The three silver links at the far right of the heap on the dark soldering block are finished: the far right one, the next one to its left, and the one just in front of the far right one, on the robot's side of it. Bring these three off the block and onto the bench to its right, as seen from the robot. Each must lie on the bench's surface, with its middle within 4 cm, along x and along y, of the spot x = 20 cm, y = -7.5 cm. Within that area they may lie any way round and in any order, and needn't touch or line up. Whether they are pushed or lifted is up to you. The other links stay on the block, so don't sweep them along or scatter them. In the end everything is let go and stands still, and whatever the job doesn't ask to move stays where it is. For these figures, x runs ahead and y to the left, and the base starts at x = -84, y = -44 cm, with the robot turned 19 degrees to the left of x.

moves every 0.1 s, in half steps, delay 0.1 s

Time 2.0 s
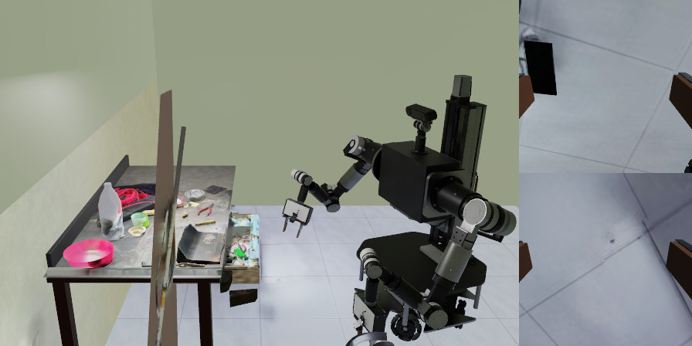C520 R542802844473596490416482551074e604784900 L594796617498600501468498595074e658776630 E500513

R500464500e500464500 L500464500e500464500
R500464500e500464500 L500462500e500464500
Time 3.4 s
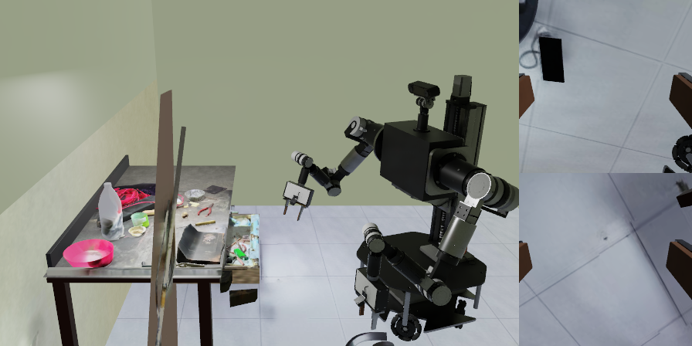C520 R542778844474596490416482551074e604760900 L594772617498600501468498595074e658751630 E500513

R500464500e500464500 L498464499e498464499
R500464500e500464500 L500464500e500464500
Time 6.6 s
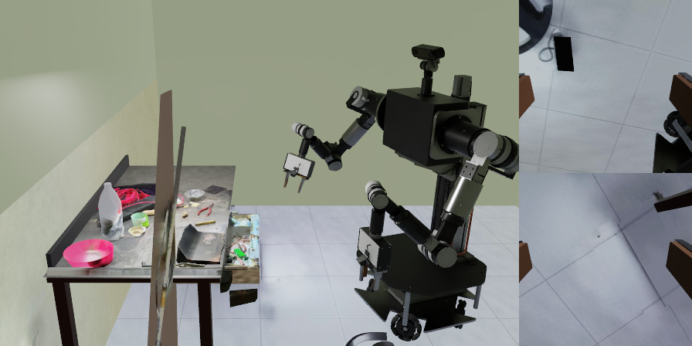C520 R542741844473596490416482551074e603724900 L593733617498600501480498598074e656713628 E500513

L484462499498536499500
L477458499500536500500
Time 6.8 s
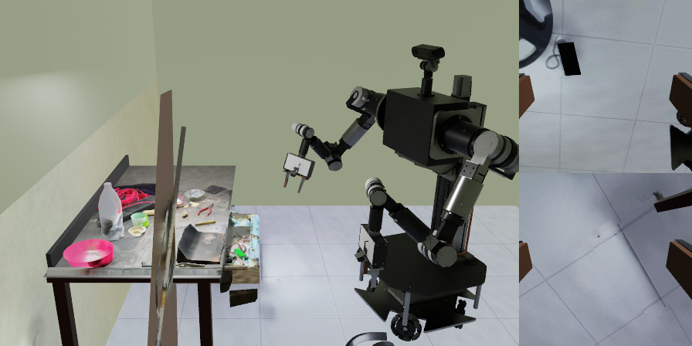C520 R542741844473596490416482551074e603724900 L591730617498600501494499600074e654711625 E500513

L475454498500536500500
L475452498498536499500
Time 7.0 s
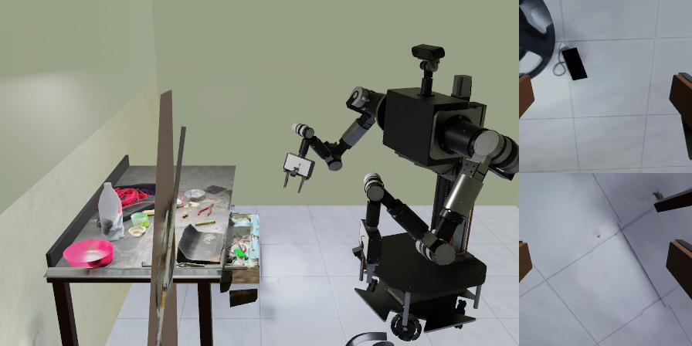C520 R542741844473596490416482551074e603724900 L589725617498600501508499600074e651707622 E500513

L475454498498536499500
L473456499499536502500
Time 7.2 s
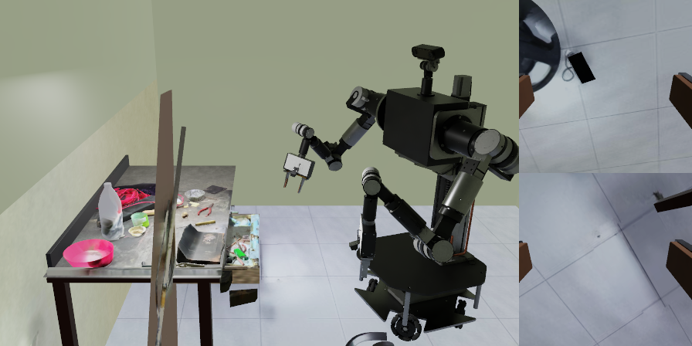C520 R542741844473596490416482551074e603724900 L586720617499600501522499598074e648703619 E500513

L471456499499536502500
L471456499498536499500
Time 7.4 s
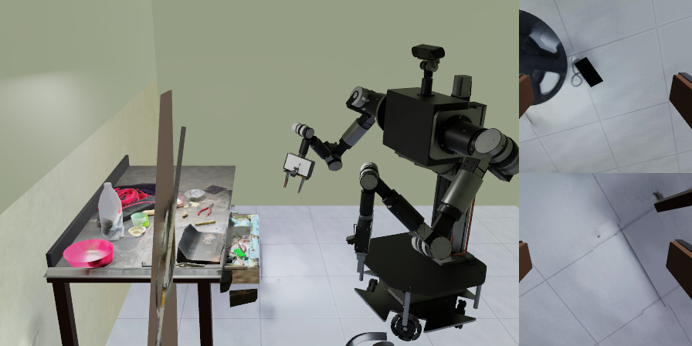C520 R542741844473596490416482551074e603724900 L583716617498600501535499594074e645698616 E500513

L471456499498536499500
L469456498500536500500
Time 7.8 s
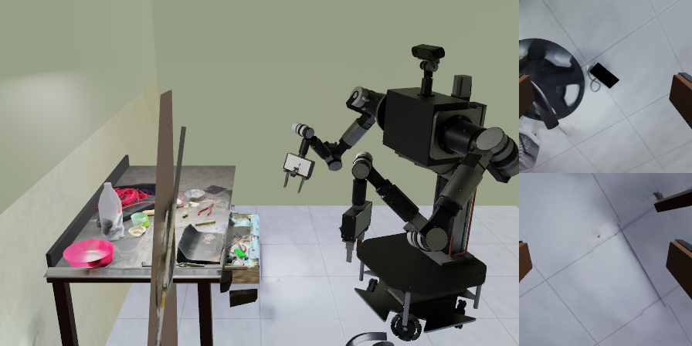C520 R542741844474596490416482551074e603724900 L577707617499600501560500580074e639688612 E500513

L466460499498536499500
L465460499500536500500
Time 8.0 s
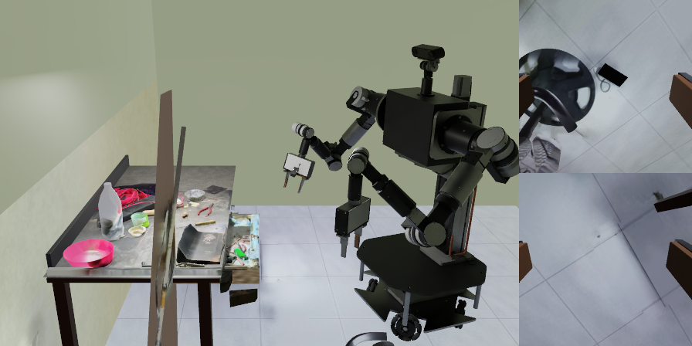C520 R542741844474596490416482551074e603724900 L573703617500600501571500571074e636683610 E500513

L465460499500536500500
L466466499498536499500
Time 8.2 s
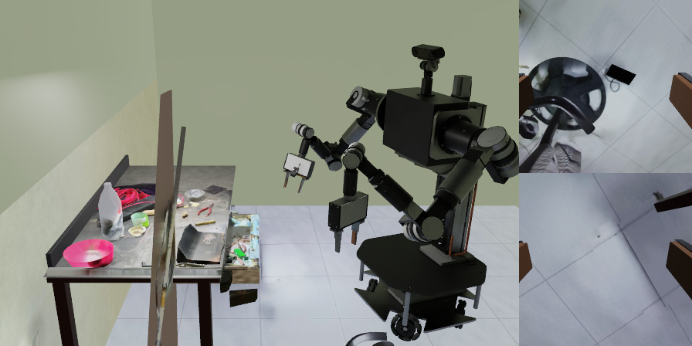C520 R542741844474596490416482551074e603724900 L569699617500600501580500560074e633677609 E500513

L469470498498536499500
L477476499500536500500
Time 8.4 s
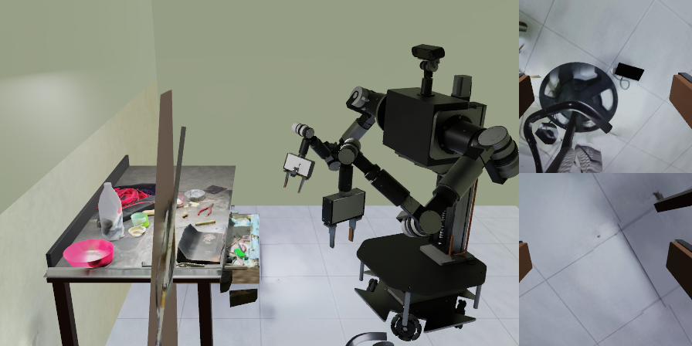C520 R542741844474596490416482551074e603724900 L566696617500600500588500548074e631672608 E500513

L484482499500536500500
L492492499500520500500
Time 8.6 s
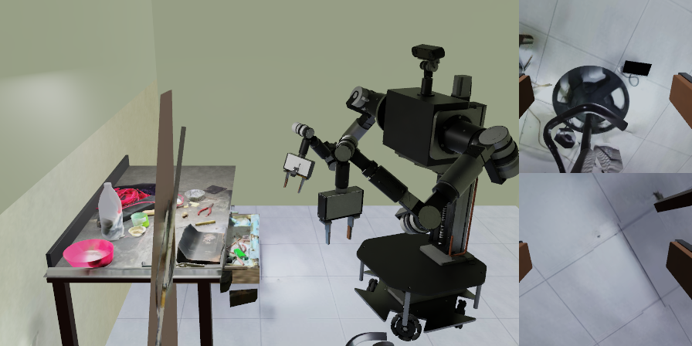C520 R542741844474596490416482551074e603724900 L564694617500600500594500535074e630669607 E500513

L498496499
hold
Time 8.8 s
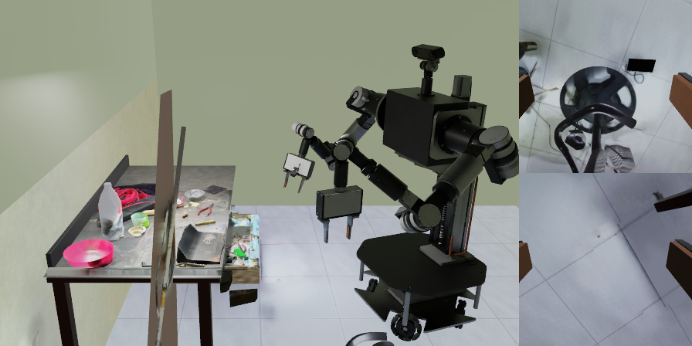C520 R542741844474596490416482551074e603724900 L564694617500600500594500534074e630668607 E500513

hold
B505500496
B510499491
B515499487
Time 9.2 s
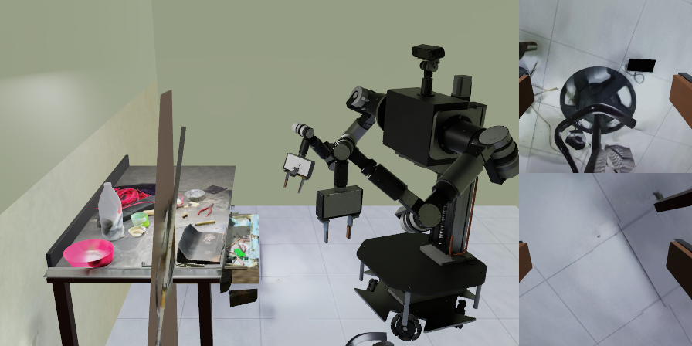C520 R542741844473596490416482551074e603724900 L563694616500600500594500534074e629668607 E500513

B519499485
B520498483
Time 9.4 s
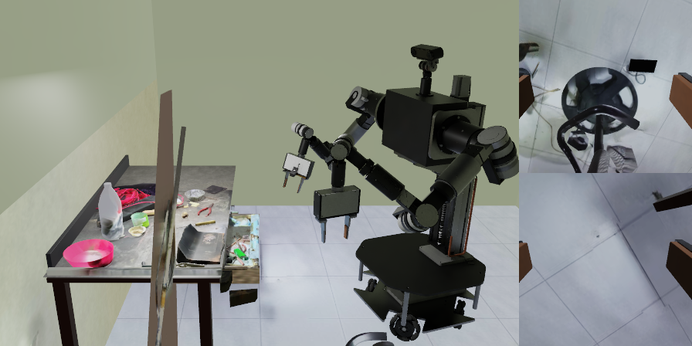C520 R541741845473596490416482552074e603724900 L559694617500600500595500533074e626668607 E500513

B521498482
B521498482
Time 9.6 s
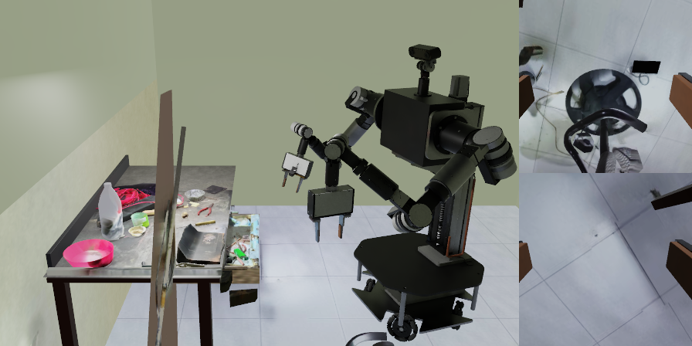C520 R539741847473596491417482553074e602724901 L555694619500600500595500531074e621668607 E500513

B521498482
B521498482
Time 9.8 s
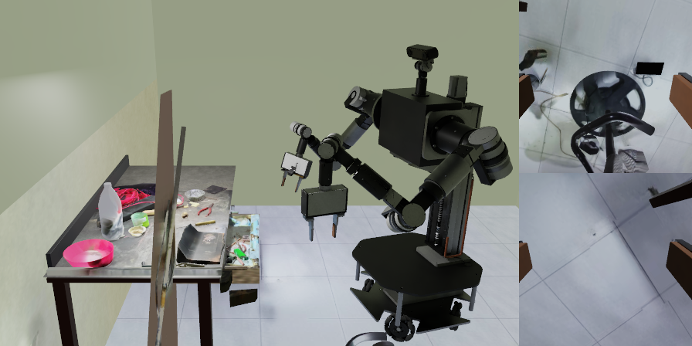C520 R538741849473596491418482555074e602724902 L550694620500600500596500529074e616668608 E500513

B520497482
B520497482
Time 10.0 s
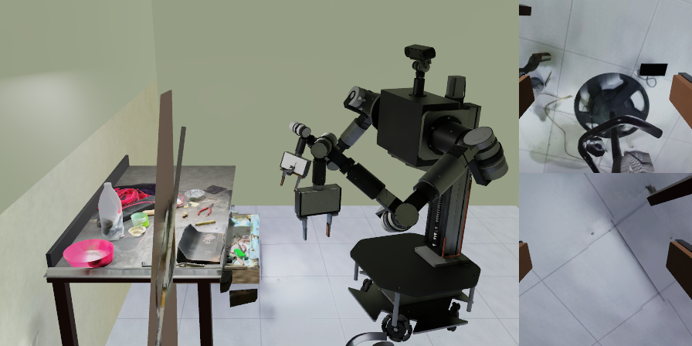C520 R537741850473596491419482556074e602724902 L545694622500600500596500528074e611668608 E500513

B520497482
B521498482
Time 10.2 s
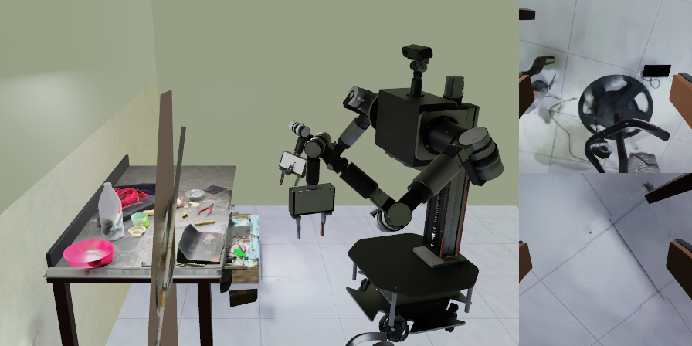C520 R536741852473596492420482557074e602724903 L540694624500600500596500526074e606668609 E500513

B521498482
B521498482
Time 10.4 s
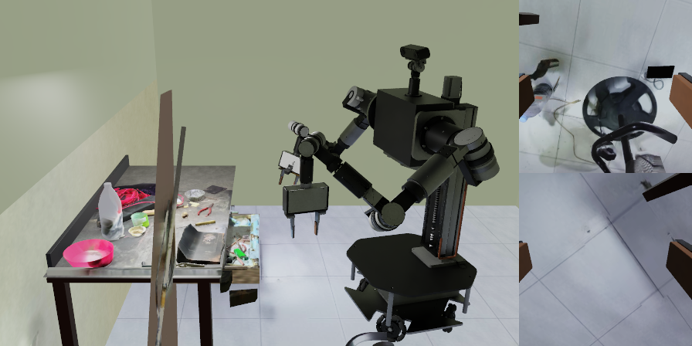C520 R535741854473596492421482559074e601724904 L535694625500600500597500525074e600668609 E500513

B521497481
B521497481
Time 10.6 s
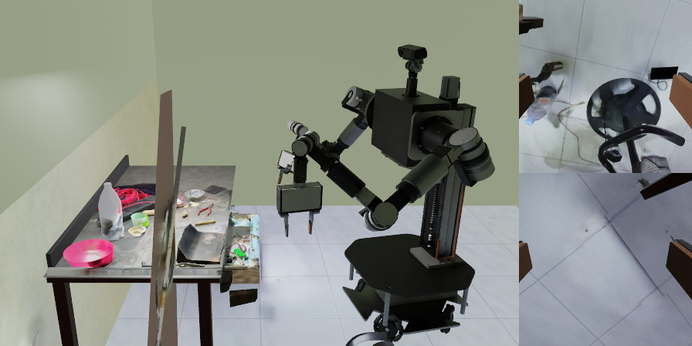C520 R534741856473596493422482560074e601724905 L530694627500600500597500523074e595668610 E500513

B521497481
B521498482
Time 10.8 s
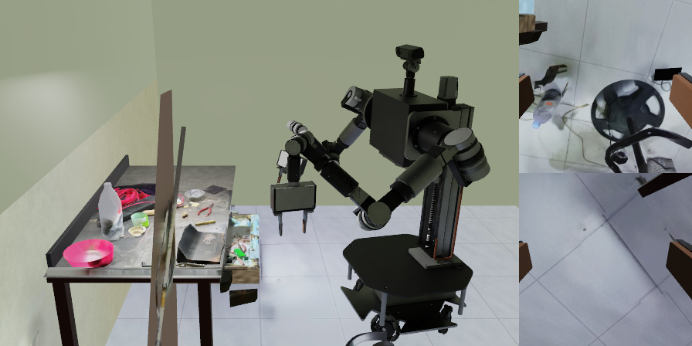C520 R533741858472596493423482561074e601724906 L525694629500600500598500521074e590668611 E500513

B521498482
B521498482
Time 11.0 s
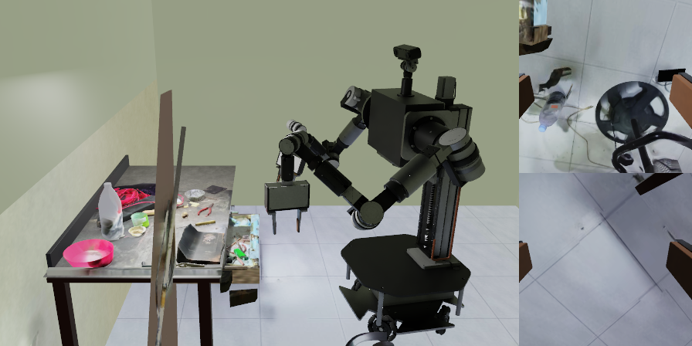C520 R532741860472596494424482562074e601724906 L521694631500600500598500520074e585668612 E500513

B521497482
B521497482
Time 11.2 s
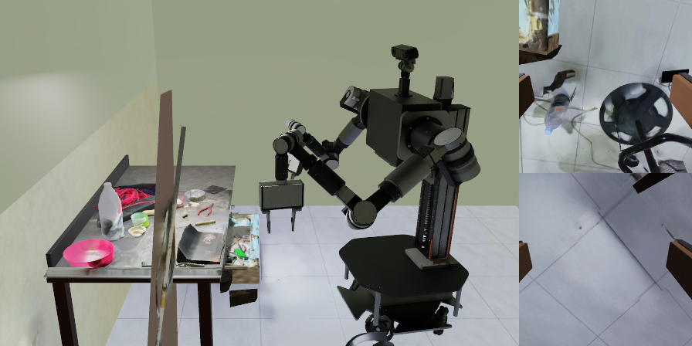C520 R531741861472596494425482564074e600724907 L516694633500600500598500518074e580668613 E500513

B521497482
B521498482
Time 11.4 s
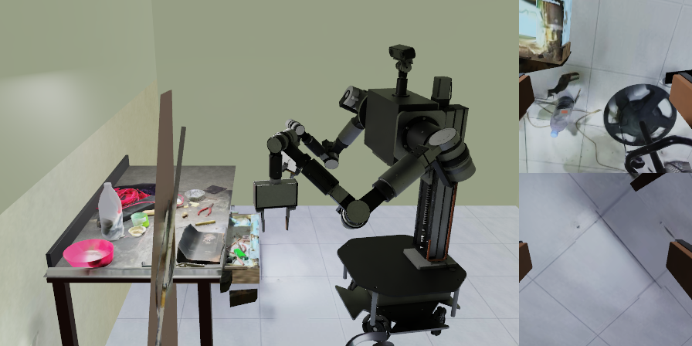C520 R530741864472596495426482565074e600724908 L511694636500600500599500517074e575668614 E500513

B521498482
B521498481
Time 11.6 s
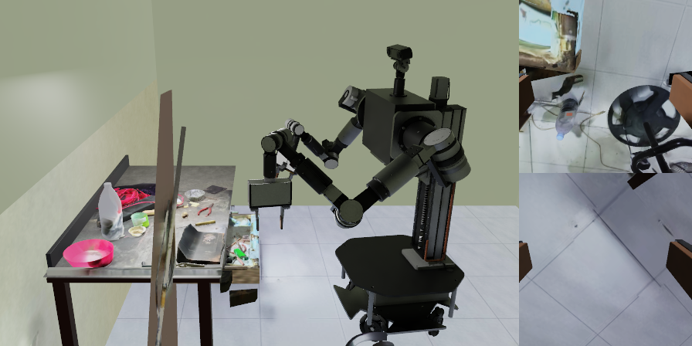C520 R529741865472596495427482566074e600724909 L507694638500600500599500515074e570668616 E500513

B521498481
B521497481
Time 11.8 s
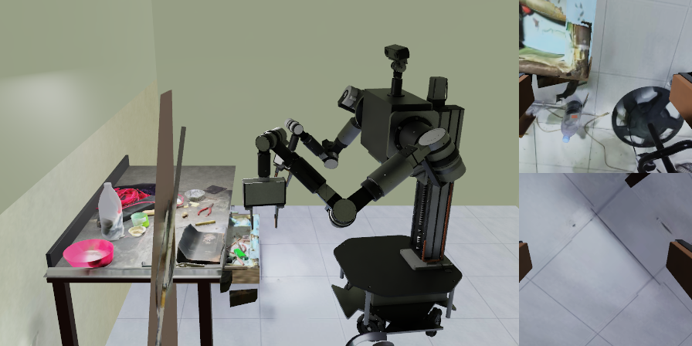C520 R528741867472596496428482567074e600724909 L502694640500600500599500513074e565668617 E500513

B520497482
B520497482
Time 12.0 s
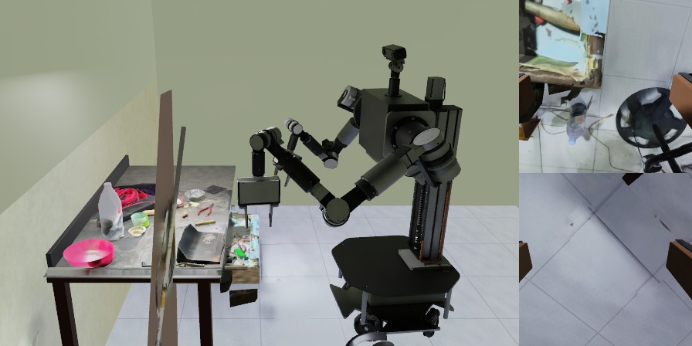C520 R527741869472596496429482569074e600724910 L497694643500600500599500512074e560668618 E500513

B521498482
B521498482
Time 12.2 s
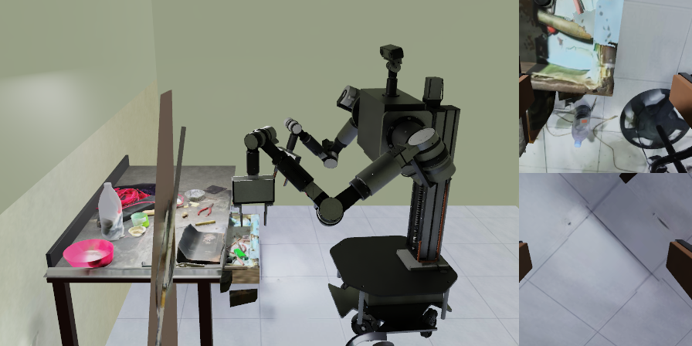C520 R526741871472596496430482570074e600724911 L493694645500600500599500510074e555668620 E500513

B521498482
B521498482
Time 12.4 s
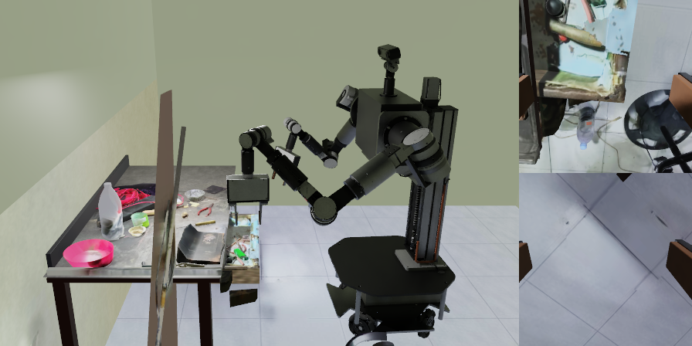C520 R526741873472596497432482571074e599724912 L488694648500600500600500508074e550668621 E500513

B521498481
B521498481
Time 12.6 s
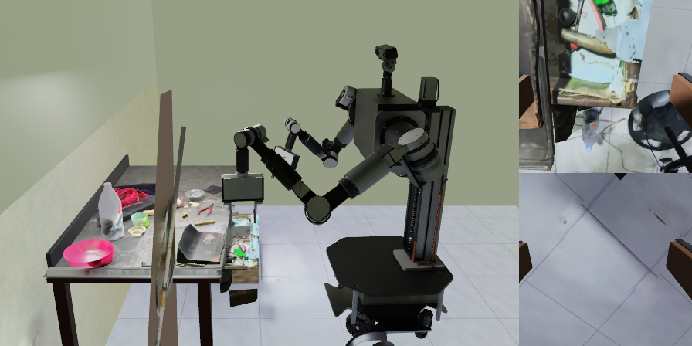C520 R525741875472596497433482572074e599724912 L484694650500600500600500507074e545668623 E500513

B521498481
B521498482
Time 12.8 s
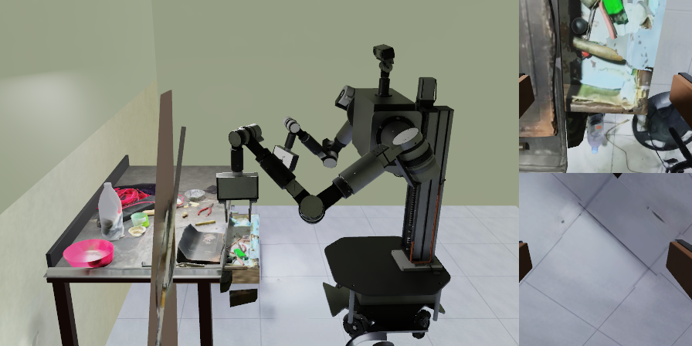C520 R524741877472596498434482573074e599724913 L479694653500600500600500505074e540668625 E500513

B521498482
B521498482
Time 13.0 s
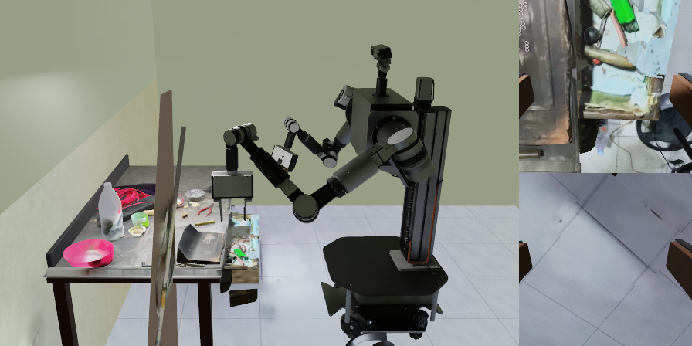C520 R524741879472596498435482574074e599724914 L475694656500600500600500504074e536668626 E500513

B521498482
B521498482
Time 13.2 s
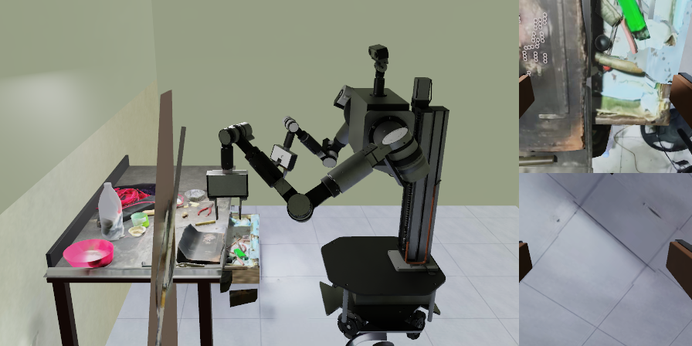C520 R523741881472596499436482575074e599724915 L471694659500600500600500502074e531668628 E500513

B521497482
B521497482
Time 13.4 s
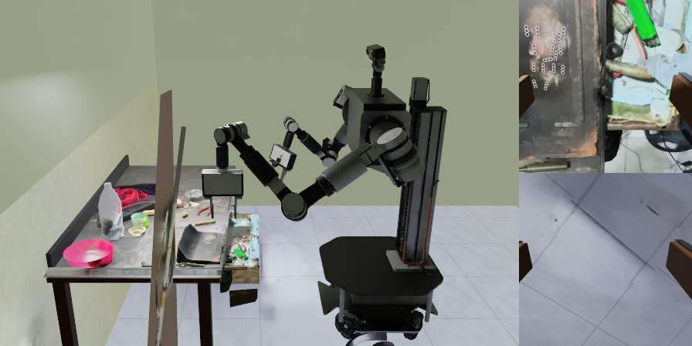C520 R522741883472596499438482576074e599724915 L467694661500600500600500500074e526668630 E500513

B521497481
B521498481
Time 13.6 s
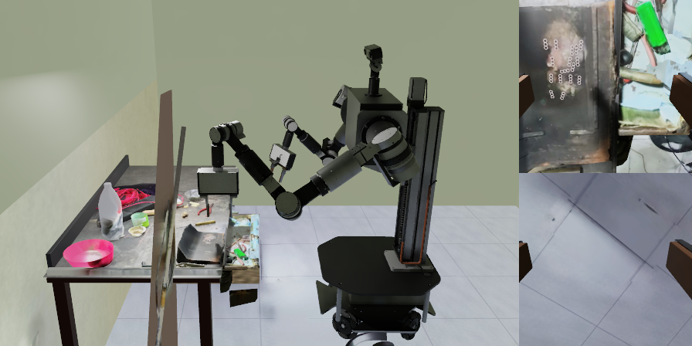C520 R522741885472596500439482577074e599724916 L462694665500600500600500499074e521668632 E500513

B521498481
B521498482
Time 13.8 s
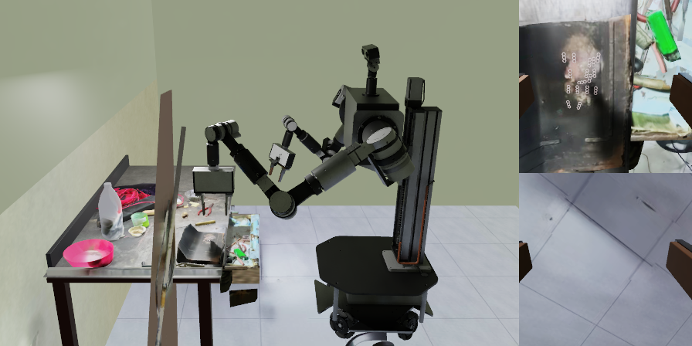C520 R521741888472596500440482578074e599724917 L458694668500600500600500497074e517668634 E500513

B516499486
B511499491
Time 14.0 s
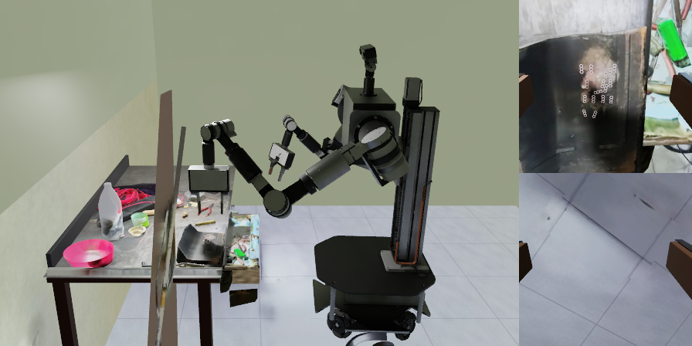C520 R521741890472596501442482579074e599724918 L454694671500600500600500495074e512668636 E500513

B507499495
hold
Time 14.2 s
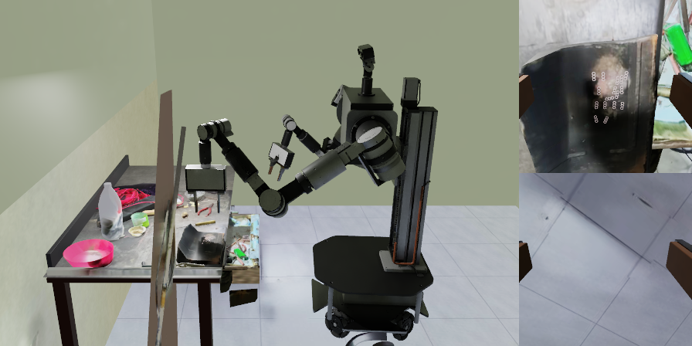C520 R521741890472596501442482580074e599724918 L452694672500600500600500495074e510668637 E500513

hold
hold
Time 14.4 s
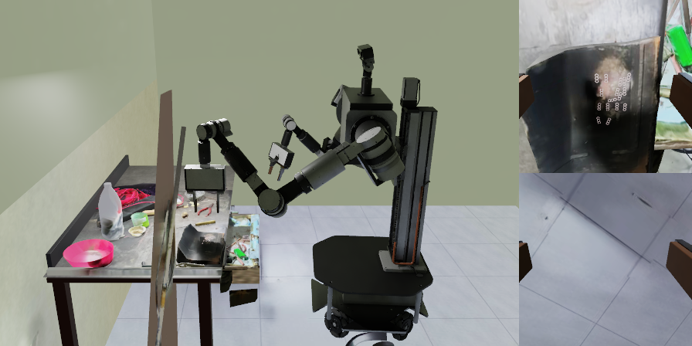C520 R521741891472596501442482580074e599724918 L452694672500600500600500495074e510668637 E500513

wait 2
L500510496500500500492
L497522492500500500492
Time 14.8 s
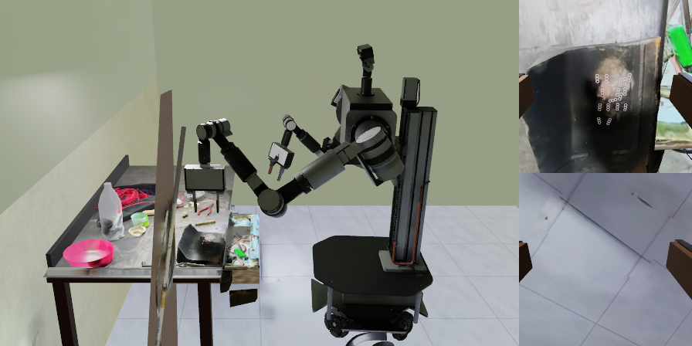C520 R521741891472596501442482580074e599724918 L452695672500600500600500495070e510669637 E500513

L497538486498500502484
L499550482498498504484
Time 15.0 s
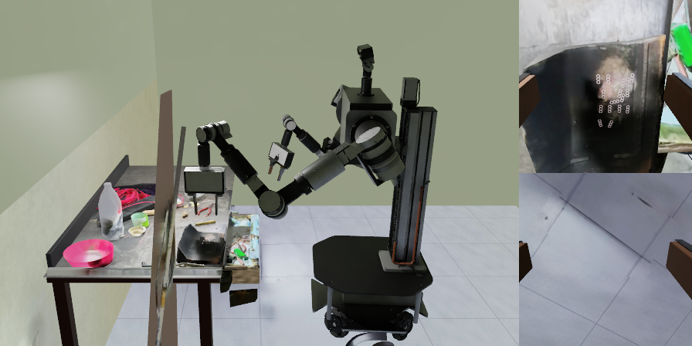C520 R521741891472596501442482580074e599724918 L451698671499600500600501495060e511671636 E500513

L499556480500498502484
L499558480500498502484
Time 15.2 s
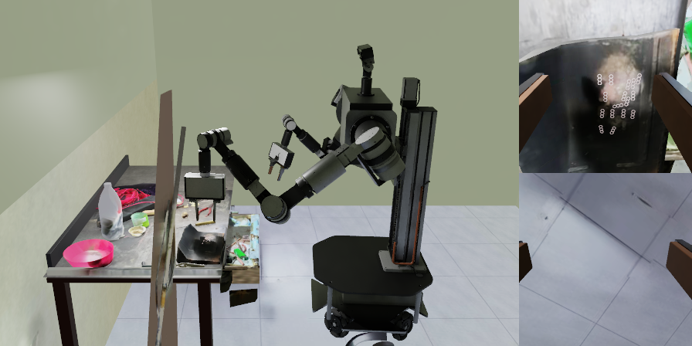C520 R521741891472596501442482580074e599724918 L451704669498600500600502495048e513675634 E500513

L499546484500498502484
L501536490500500500484
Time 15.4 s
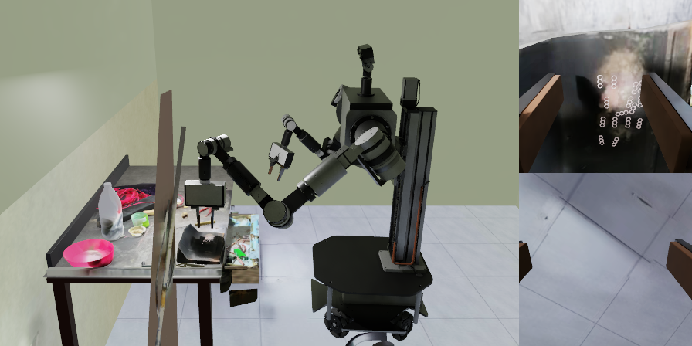C520 R521741891472596501442482580074e599724918 L451710667497600500600503496036e515678632 E500513

L502524494500500500484
L500516498500500500488
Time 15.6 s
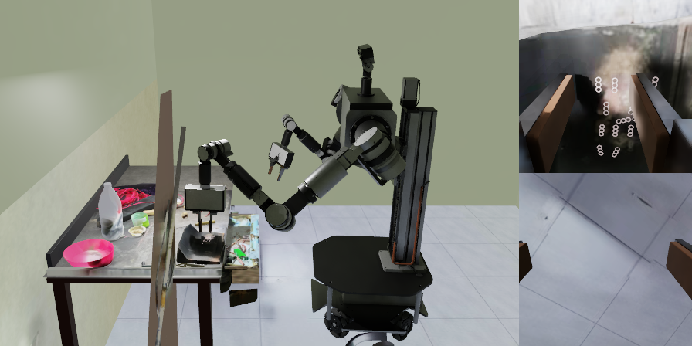C520 R521741891472596501442482580074e599724918 L451712666497600500600503496024e516679631 E500513

L500508500500500500494
hold
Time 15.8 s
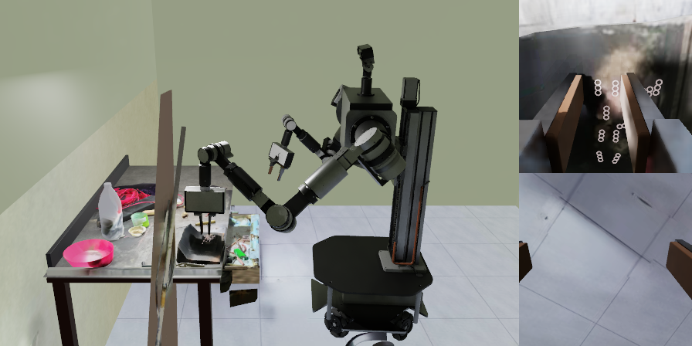C520 R521741891472596501442482580074e599724918 L451713666497600500600503496019e517680631 E500513

hold
hold
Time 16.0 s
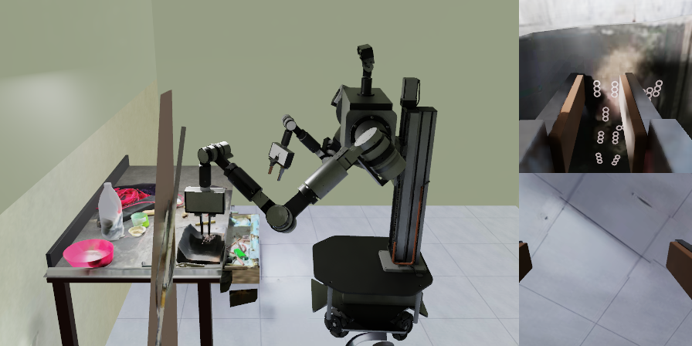C520 R521741891472596501442482580074e599724918 L451714666497600500600503496018e517680631 E500513

hold
L500502500
L502502498
L502502498
L502504500500502498500
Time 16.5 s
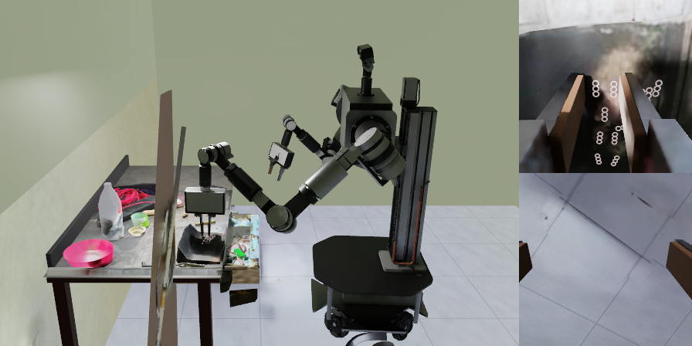C520 R521741891472596501442482580074e599724918 L451714666497600500600503496018e517680631 E500513

L502504500
L500504500
